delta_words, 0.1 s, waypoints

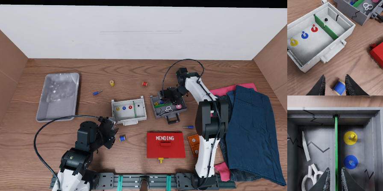R 140 820 365, -48 87 -12, -26 -1 97, 12. L -126 721 183, 47 66 59, 82 -8 -56, 21. Camera 876, 1 89 45, 100 -1 0

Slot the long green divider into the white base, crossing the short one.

R left 4 down 15 near 2 tipnear 2 tipright 1 close 1 L right 0 ccw 1 tipleft 1 close 1
